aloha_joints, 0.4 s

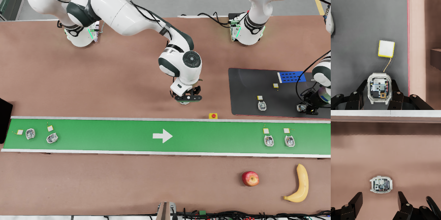R joints 50 56 8 -63 -7 118 58, 432 113 76, 0 0 -100, 2 -100 0, 64. L joints 4 26 20 -128 -21 152 -43, 484 766 16, 0 -1 -100, 99 -10 0, 42. Camera 859 22 1055, -33 -1 -94, 0 100 -2
[0.069, 0.458, 0.341, -2.237, -0.368, 2.656, -0.755, 0.47, 0.876, 0.969, 0.136, -1.093, -0.118, 2.067, 1.007, 0.72]

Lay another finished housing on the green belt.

[0.040, 0.371, 0.382, -2.244, -0.285, 2.586, -0.735, 0.01, 0.876, 0.969, 0.136, -1.093, -0.118, 2.067, 1.007, 0.73]
